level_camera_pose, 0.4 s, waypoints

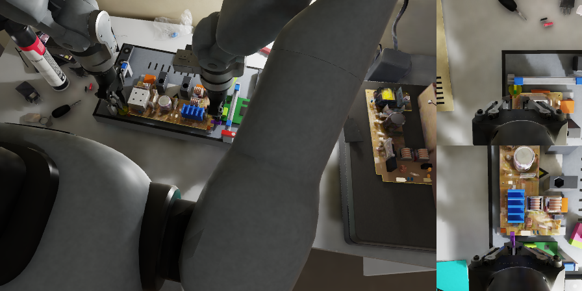R -3 777 413, 0 100 0, 22 0 98, 5. L -257 761 448, 1 100 0, 22 0 98, 19. Camera 865, 0 92 40, 100 0 0
R499694353500600500522500598005 L436690362501600500522500598019

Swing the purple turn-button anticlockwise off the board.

R499694353500600500504500600000 L436690362501600500516500599021
